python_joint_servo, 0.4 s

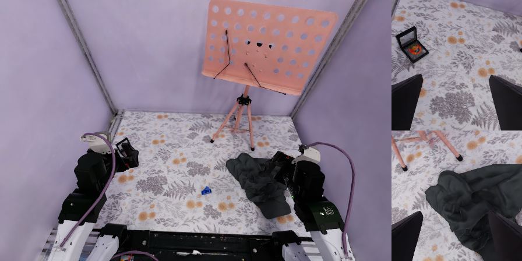R joints 7 37 45 -35 13 23, 252 -293 252, 91 -10 -41, -22 -94 -25, 84. L joints -9 36 46 -28 -4 -15, 262 298 281, 96 2 -29, 8 -97 22, 84. Camera -105 18 875, 64 2 -77, 4 -100 1
right.servo_j([0.121, 0.647, 0.783, -0.614, 0.221, 0.396])
right.gripper.move(0.084)
left.servo_j([-0.154, 0.632, 0.795, -0.497, -0.066, -0.256])
left.gripper.move(0.084)

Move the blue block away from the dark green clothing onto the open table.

left.servo_j([-0.315, 0.688, 0.812, -0.581, -0.195, -0.176])
